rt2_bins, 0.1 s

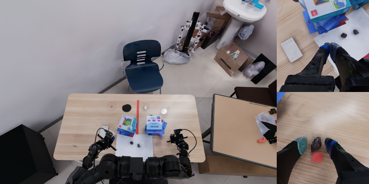R 291 -283 24, 65 15 -74, 23 -97 1, 32. L 211 181 209, 56 -43 -71, -60 -80 1, 0. Camera -87 3 1370, 50 1 -86, 1 -100 0

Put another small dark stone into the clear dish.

0 128 128 128 128 128 128 165 128 128 128 128 128 128 255
